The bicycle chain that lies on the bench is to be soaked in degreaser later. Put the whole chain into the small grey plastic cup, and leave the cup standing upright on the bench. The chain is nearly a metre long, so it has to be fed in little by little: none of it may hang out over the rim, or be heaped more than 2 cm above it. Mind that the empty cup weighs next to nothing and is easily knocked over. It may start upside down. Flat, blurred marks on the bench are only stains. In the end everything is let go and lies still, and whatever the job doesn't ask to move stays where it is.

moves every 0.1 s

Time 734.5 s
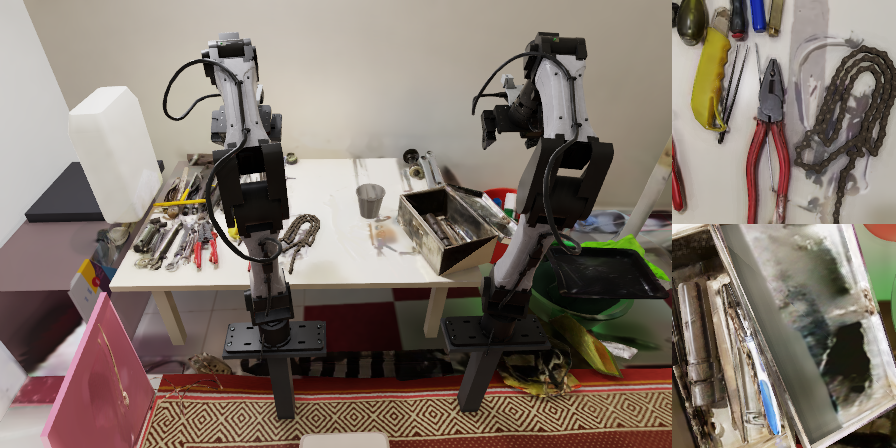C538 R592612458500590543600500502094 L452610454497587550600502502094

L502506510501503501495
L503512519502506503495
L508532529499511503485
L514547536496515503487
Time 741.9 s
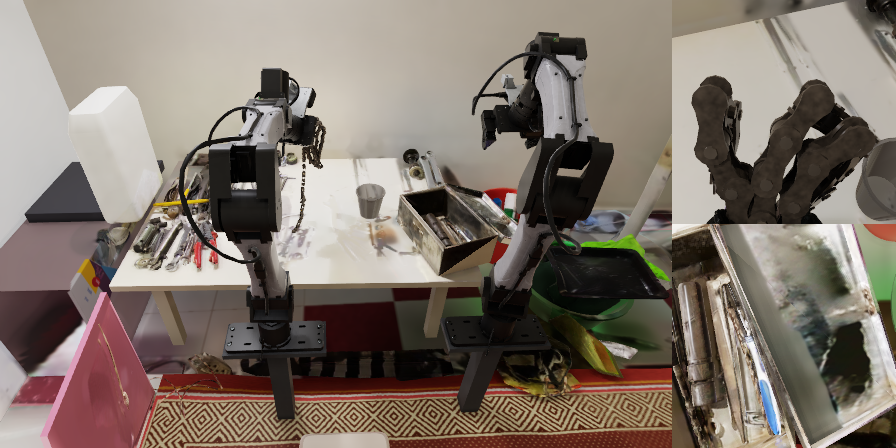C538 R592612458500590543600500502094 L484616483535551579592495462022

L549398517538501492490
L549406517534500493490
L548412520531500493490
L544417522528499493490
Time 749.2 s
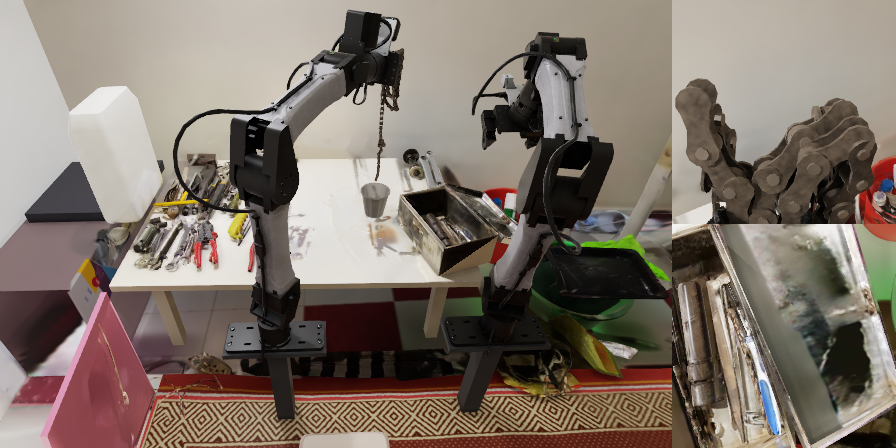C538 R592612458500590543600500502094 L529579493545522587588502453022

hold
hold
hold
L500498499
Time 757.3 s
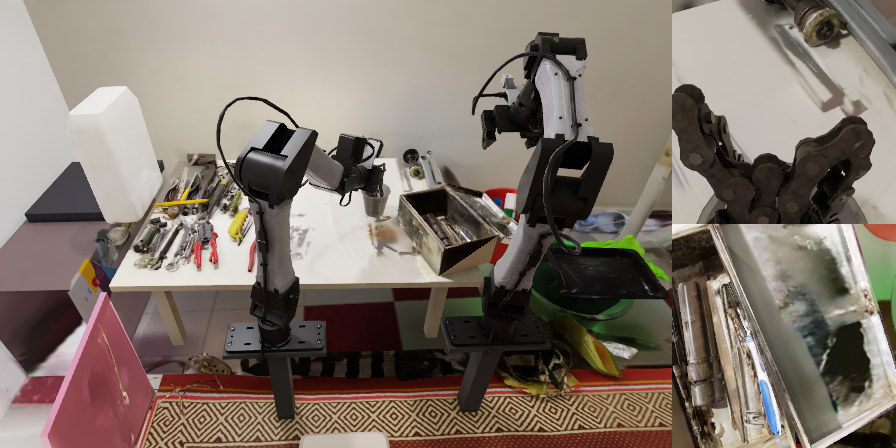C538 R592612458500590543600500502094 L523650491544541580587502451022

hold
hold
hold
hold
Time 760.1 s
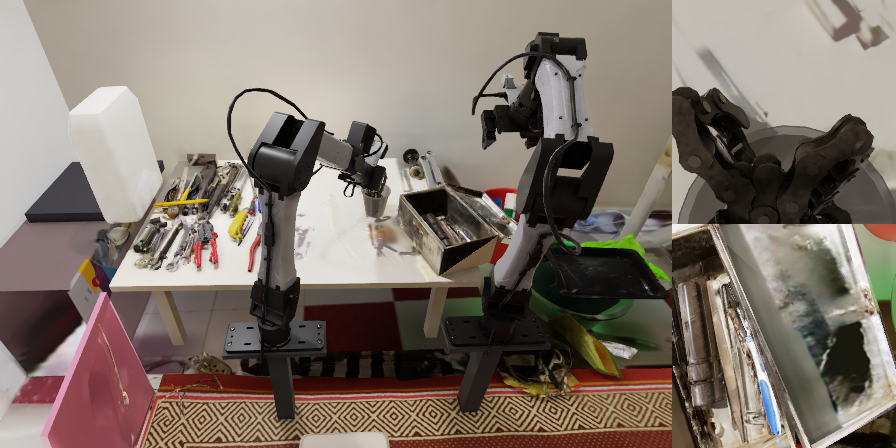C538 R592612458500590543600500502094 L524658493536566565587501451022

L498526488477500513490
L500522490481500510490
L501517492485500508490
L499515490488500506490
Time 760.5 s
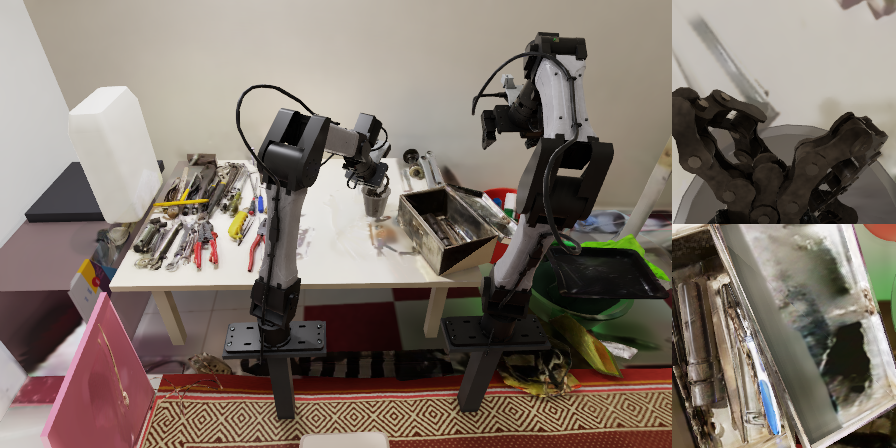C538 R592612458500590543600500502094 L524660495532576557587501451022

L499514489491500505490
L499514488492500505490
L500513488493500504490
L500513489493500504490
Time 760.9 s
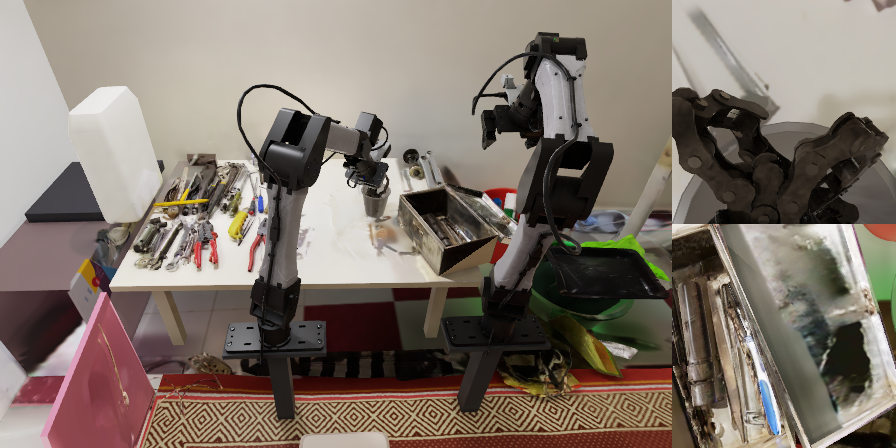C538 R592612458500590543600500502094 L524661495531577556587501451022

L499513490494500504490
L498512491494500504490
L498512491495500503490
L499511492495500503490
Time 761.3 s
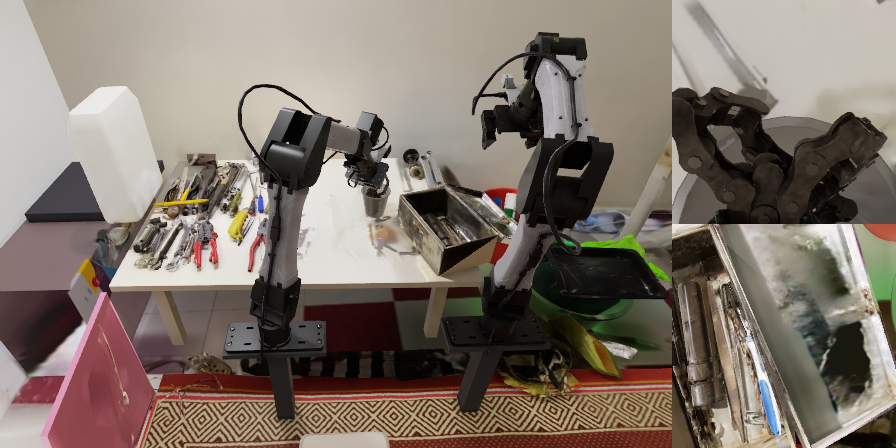C538 R592612458500590543600500502094 L524661494530579554587501451022

L499510492496500502490
L498509493496500502490
L498508493497500502490
L498505496
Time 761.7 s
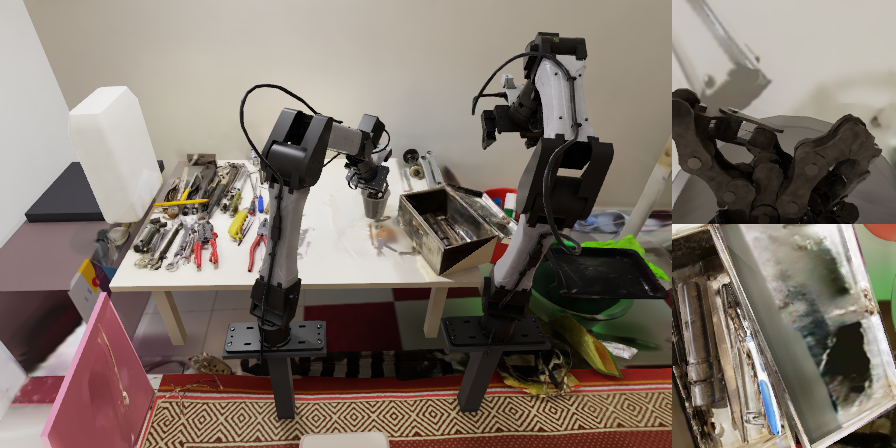C538 R592612458500590543600500502094 L524663492529581551587500451021

L498501499
L498499501
L499498502
L499498502
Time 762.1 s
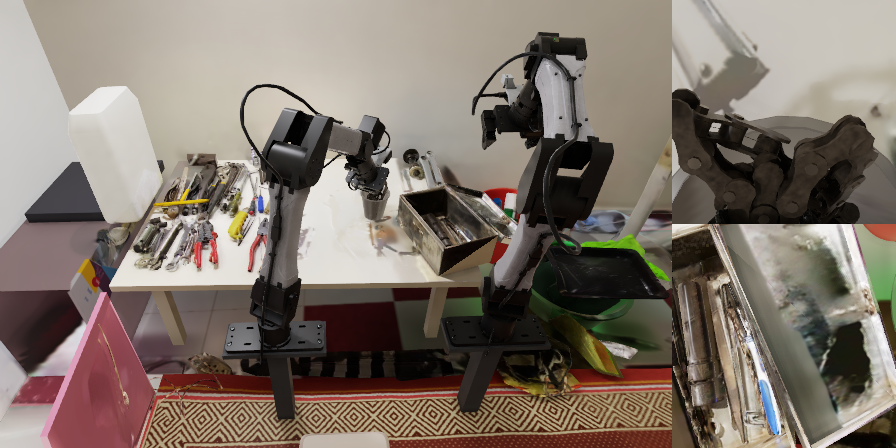C538 R592612458500590543600500502094 L524664491528582550587500450021

L499498503
L499497503
L500496503
L500496503
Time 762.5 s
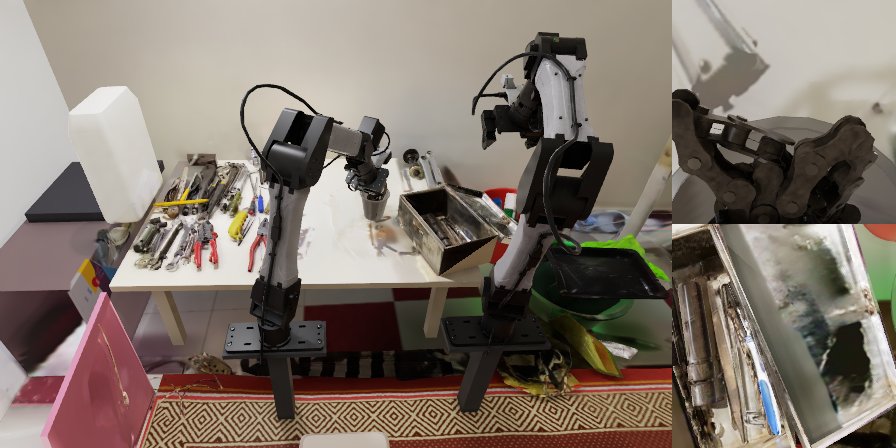C538 R592612458500590543600500502094 L524665491528582550587500450021

L500496503
L500495503
L500495503
L501495503
L504489509508500496490
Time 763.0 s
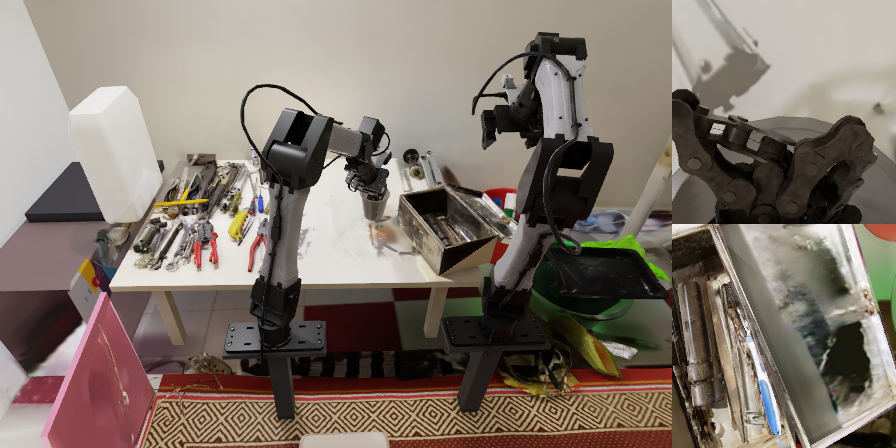C538 R592612458500590543600500502094 L524665491528582550587500451021

L508482516514500493490
L507480514518500491490
L507477510520500490490
L505480503519500490490
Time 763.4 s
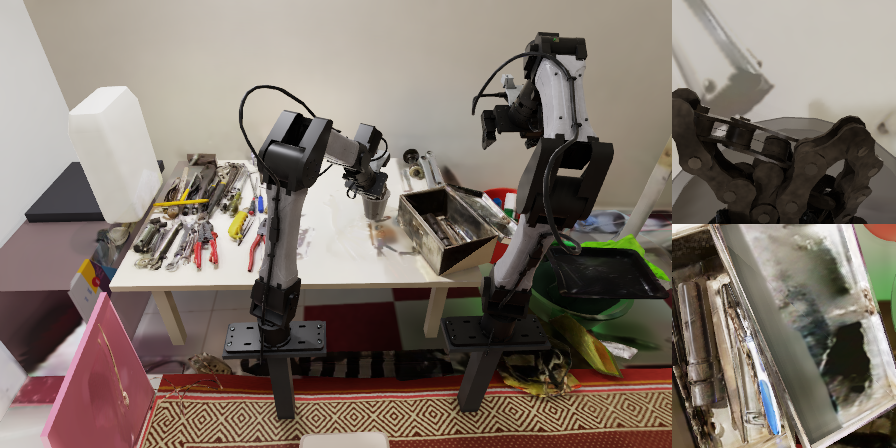C538 R592612458500590543600500502094 L524666492532574559587501451021

L504483498518500491490
L502488493513501493490
L501494489509501495490
L503494491505501496490
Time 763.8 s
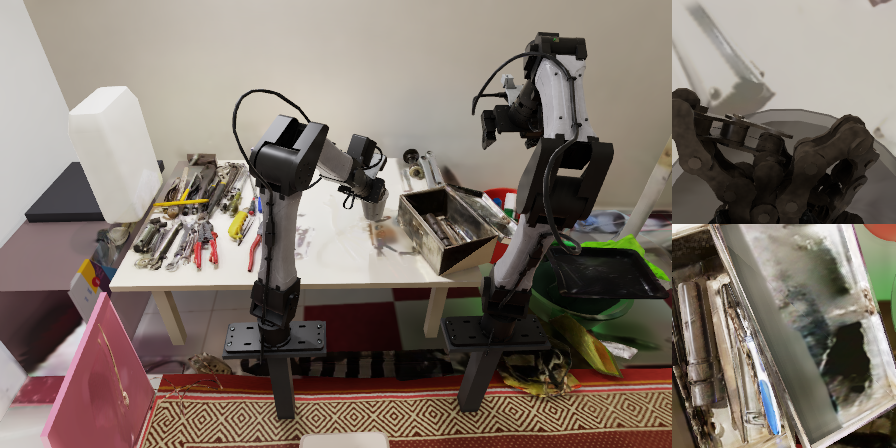C538 R592612458500590543600500502094 L523665489535565567588502452021

L504495492503501497490
L504495494
L504495495
L504496496
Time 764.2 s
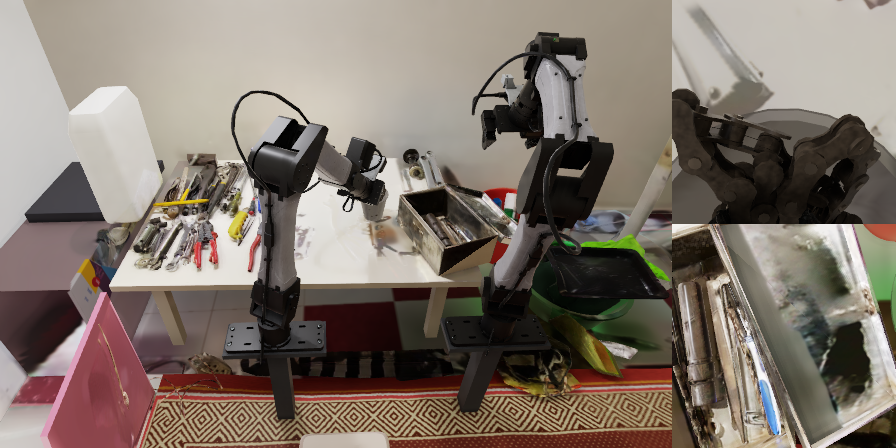C538 R592612458500590543600500502094 L523665489536564568588502452021

L504496496
L504496496
L504495496
L504496496
L503496497
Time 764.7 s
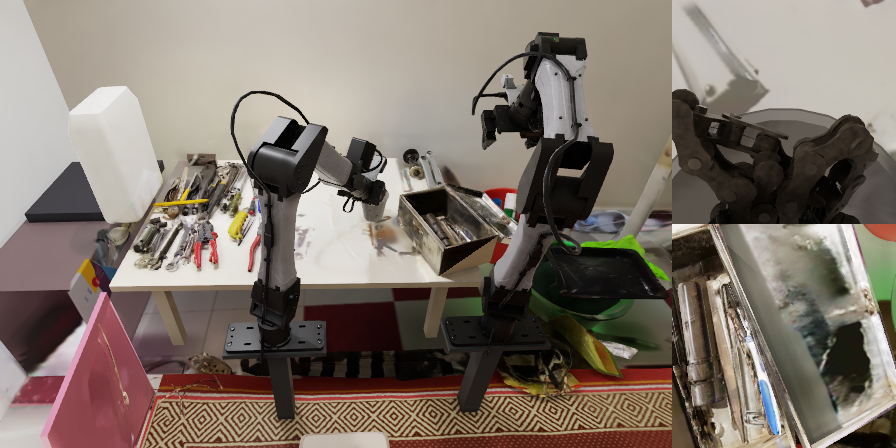C538 R592612458500590543600500502094 L523665488536564568588502452021

L503496498
L502496500
L501496500
L501496501
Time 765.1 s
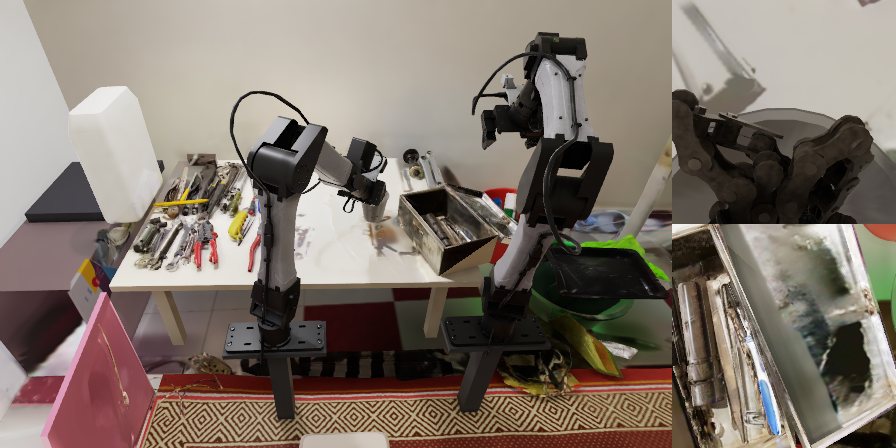C538 R592612458500590543600500502094 L523665488536564568588501452021

L501497501
L501497501
L501498501500501500486
L501498501501501500486
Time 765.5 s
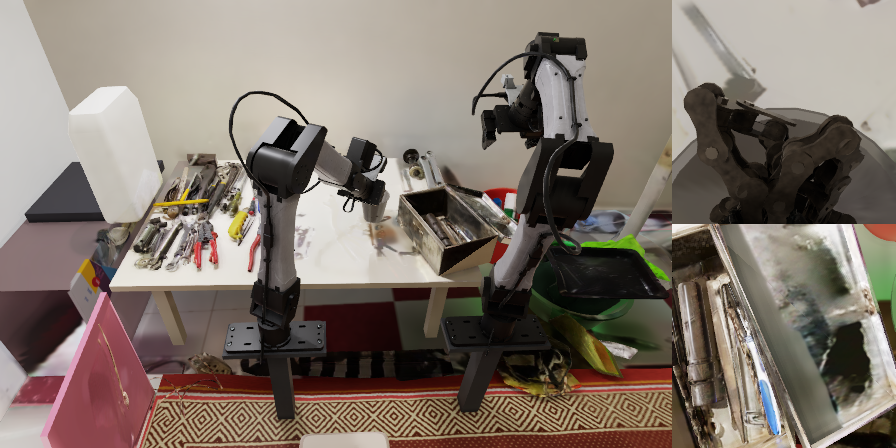C538 R592612458500590543600500502094 L523665488536564568588501452015

L501498501500501500486
L501498502
L501498501
L501498502
L501498502
L501498502
L501498502
L501498502
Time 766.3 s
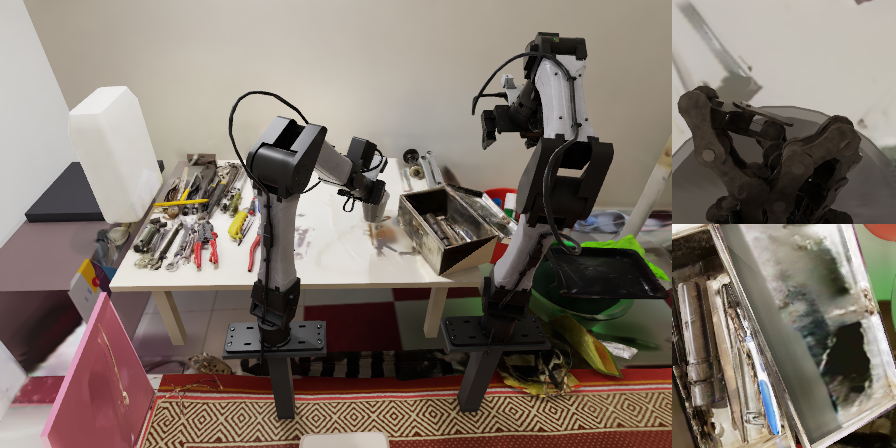C538 R592612458500590543600500502094 L523665487537564567587501451015

L501498502
L501498502
L501499502
L500499502
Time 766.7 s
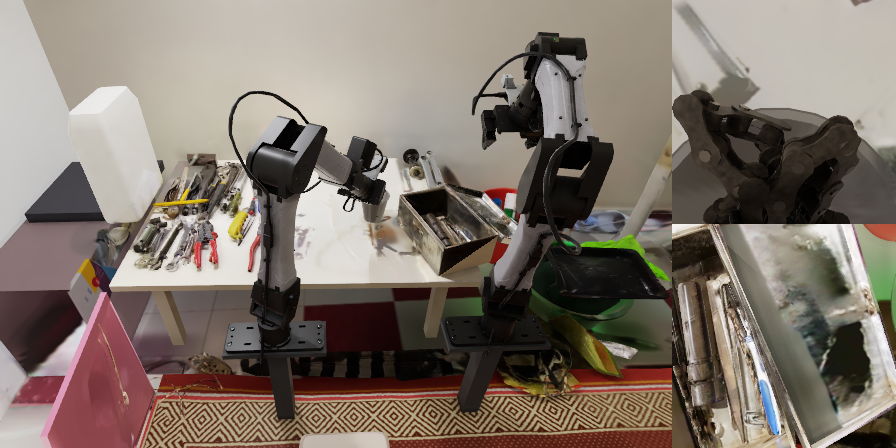C538 R592612458500590543600500502094 L524665487537564567587501451015

L500499502
hold
hold
hold
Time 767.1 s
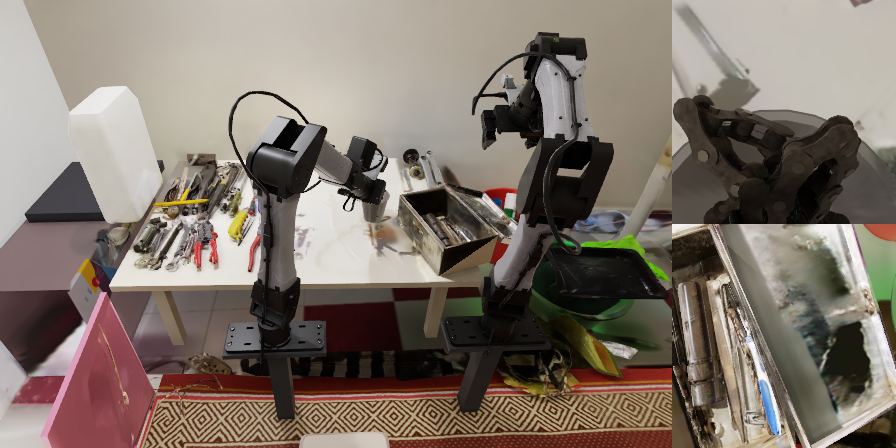C538 R592612458500590543600500502094 L524664487537564567587501451015

hold
hold
hold
hold
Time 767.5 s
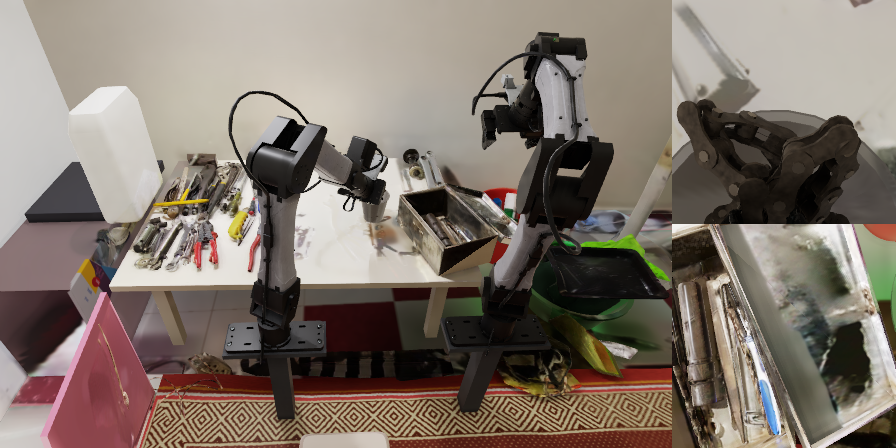C538 R592612458500590543600500502094 L524664487537564567587501451015

hold
hold
L500500501501499500516
L500500501501499500516
L500500501501499500513
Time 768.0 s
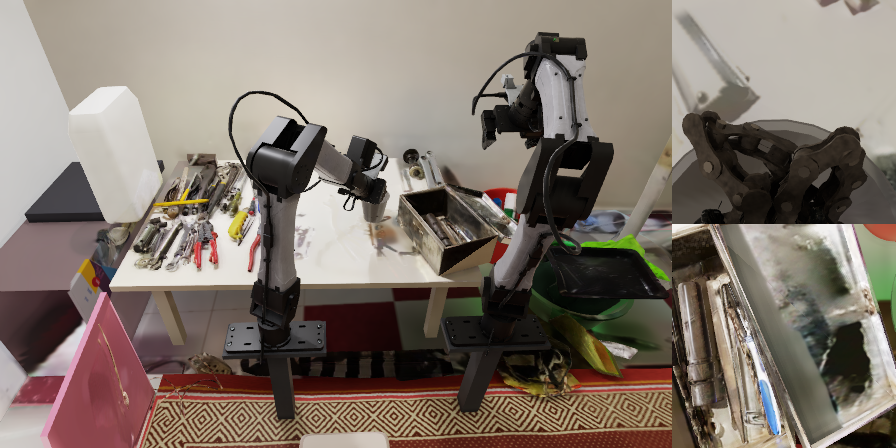C538 R592612458500590543600500502094 L524664488538563568587501451029

L499502499
L498504498
L498504498
L495502492496500502500
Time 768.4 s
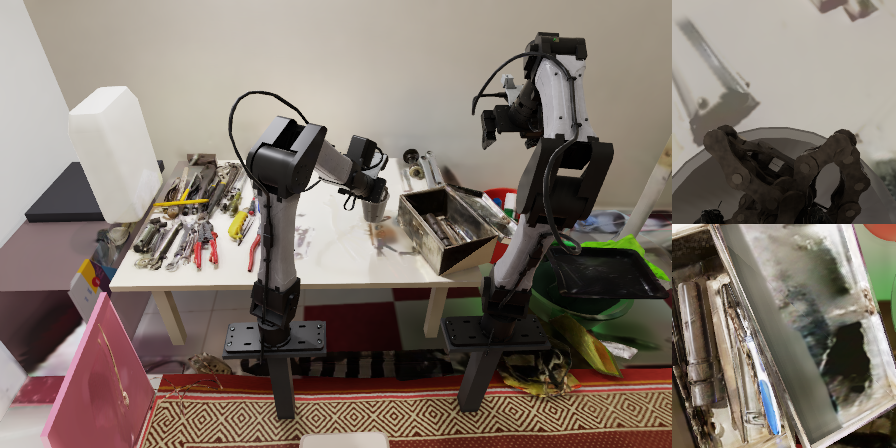C538 R592612458500590543600500502094 L524663488538562568587501451029

L492499486494500503500
L488497478490500505500
L484494471487500507500
L485489471483500509500
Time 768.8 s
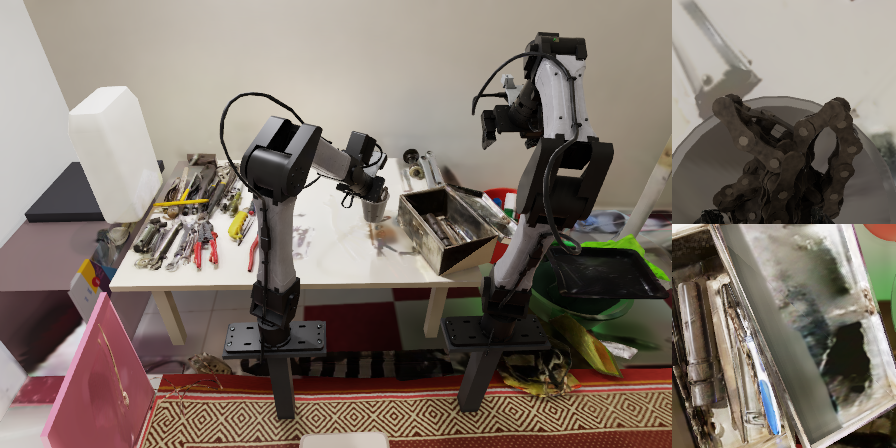C538 R592612458500590543600500502094 L522660485536567565587501451029

L485488471479500511500
L487486473475500513500
L487486471472500514500
L490486476473500514500
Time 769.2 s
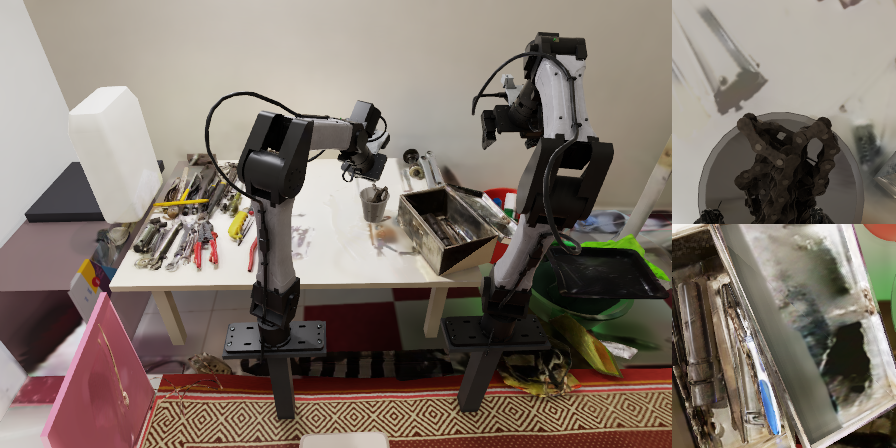C538 R592612458500590543600500502094 L522645485532575558587501451029

L493493479472500514500
L496504483475500512500
L498509486478499510500
L495516483482499508500
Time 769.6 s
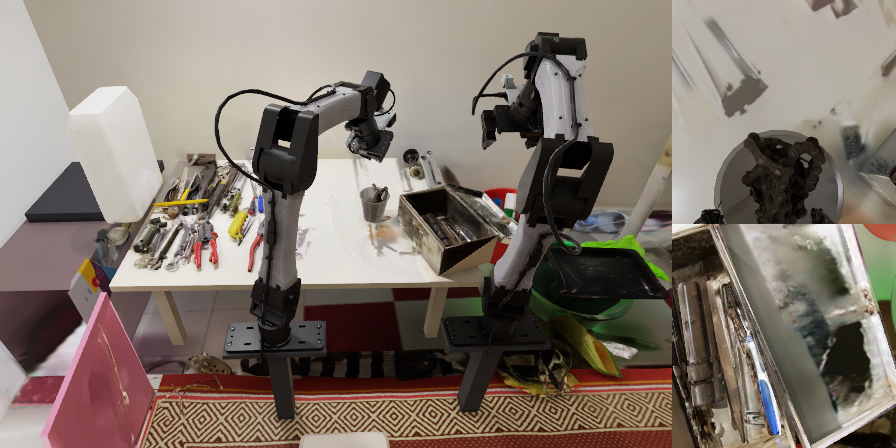C538 R592612458500590543600500502094 L524636488527582550587502450029

L494521482485499507500
L493525480486499506500
L494523483488499505500
L495521486489499505500
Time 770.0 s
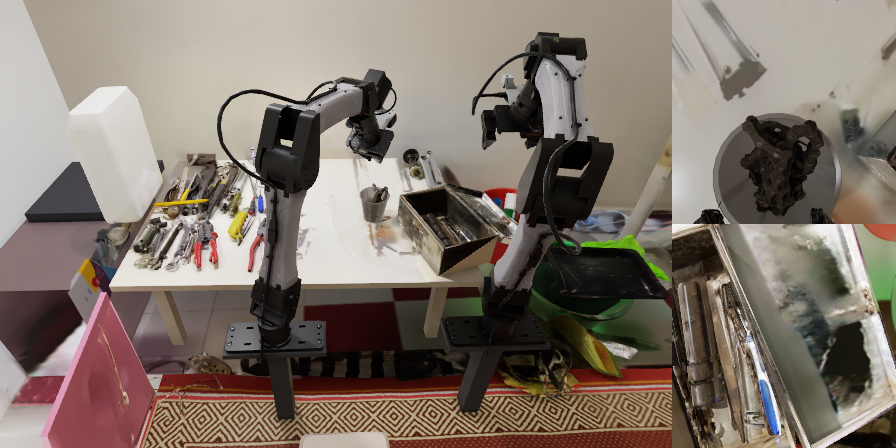C538 R592612458500590543600500502094 L523637486525585546587501450029

L496520487490499504500
L497518489491500504500
L497511492494500502500
L498505495497500501500
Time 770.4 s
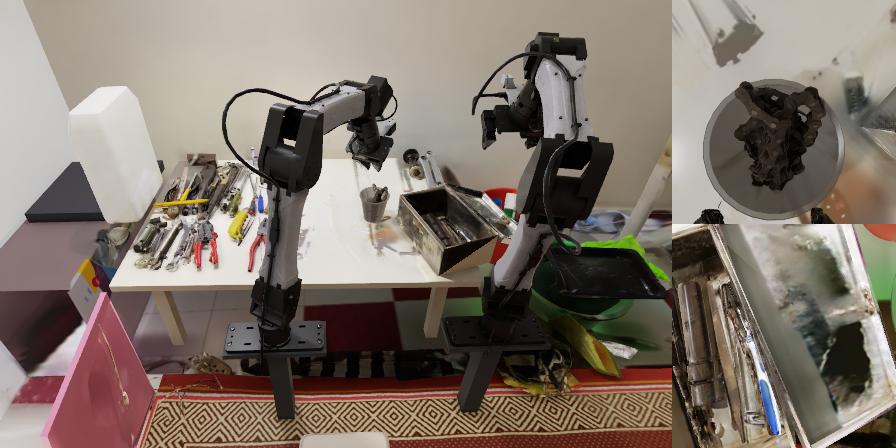C538 R592612458500590543600500502094 L522641483522589540587501451029

L499501497
hold
hold
hold
hold
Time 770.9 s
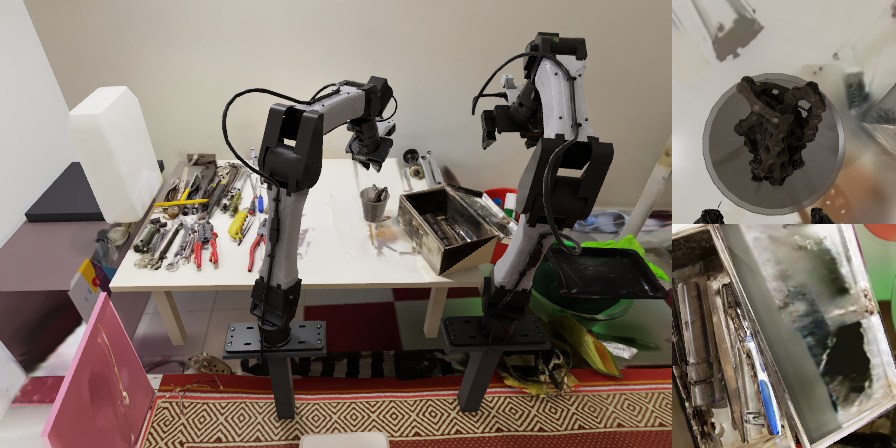C538 R592612458500590543600500502094 L522641483522589540587501451029

hold
hold
hold
hold
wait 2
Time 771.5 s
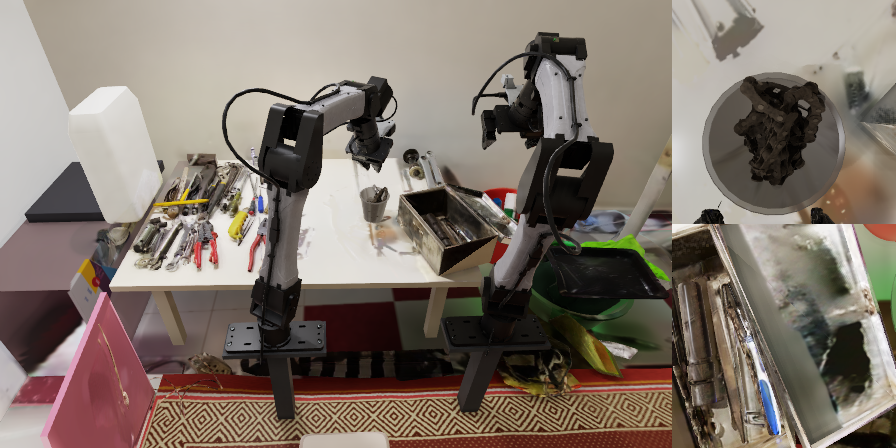C538 R592612458500590543600500502094 L522642483521589540587501451029

hold
hold
L500498501
L500498501
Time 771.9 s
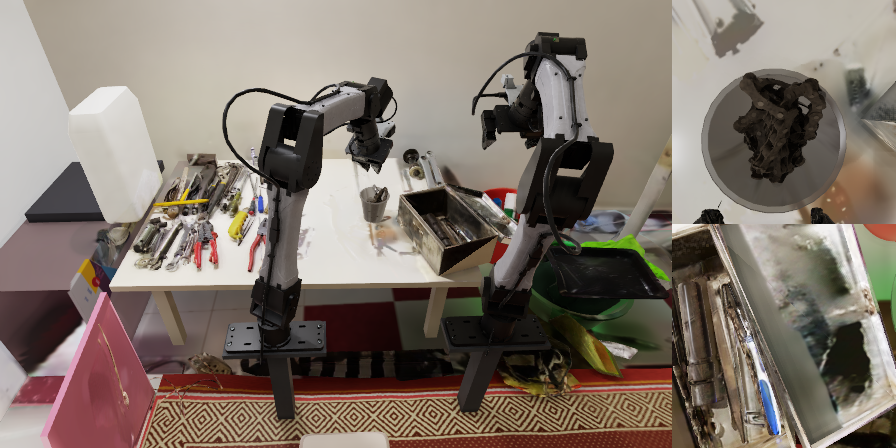C538 R592612458500590543600500502094 L522642483521590539587501451029

L500498501
L500497501
L500497501
L501497501
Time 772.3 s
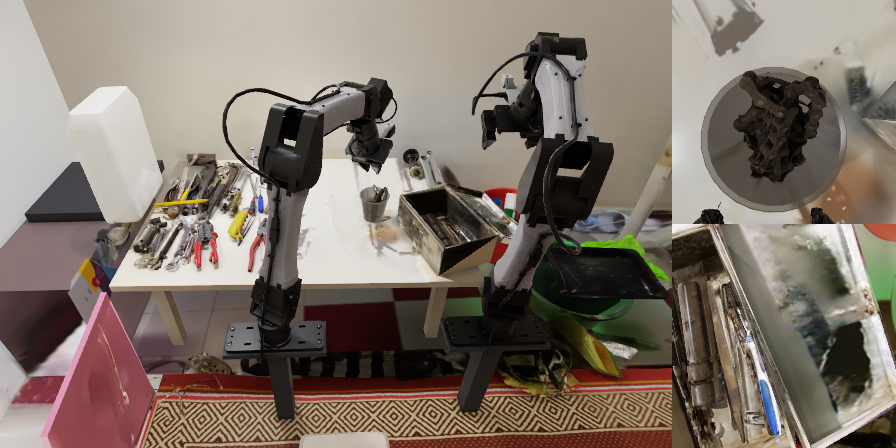C538 R592612458500590543600500502094 L522642482521590539587501451029

L501497501
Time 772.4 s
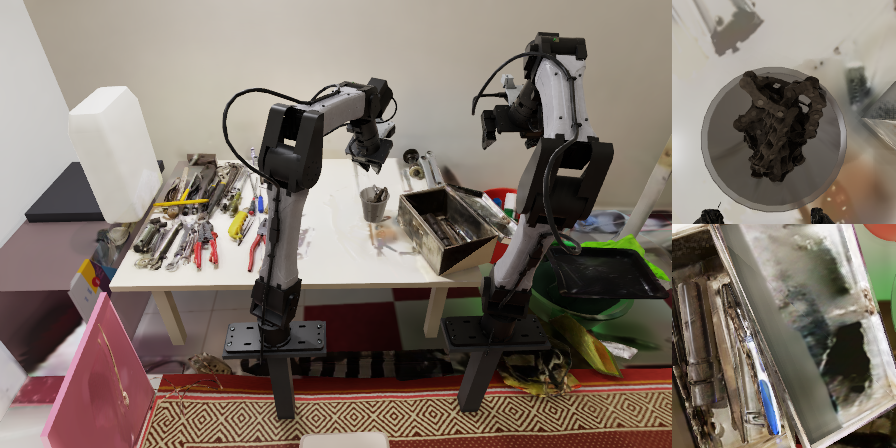C538 R592612458500590543600500502094 L522642482521590539587501451029

done
